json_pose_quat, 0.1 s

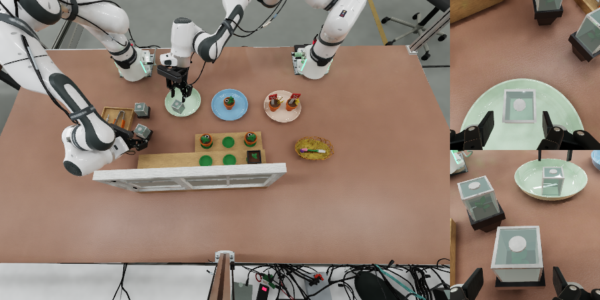R 435 -409 60, -66 28 -70, 40 91 -1, 86. L 234 -234 83, 44 -24 -87, -49 -87 0, 64. Camera 823 26 935, -33 -2 -94, 0 100 -2
{"right": {"position": [0.435, -0.409, 0.060], "rotation": [0.383, -0.191, -0.901, -0.077], "gripper": 0.086}, "left": {"position": [0.234, -0.234, 0.083], "rotation": [0.064, 0.934, -0.245, 0.251], "gripper": 0.064}}

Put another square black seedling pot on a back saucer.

{"right": {"position": [0.430, -0.404, 0.049], "rotation": [0.383, -0.190, -0.900, -0.078]}}
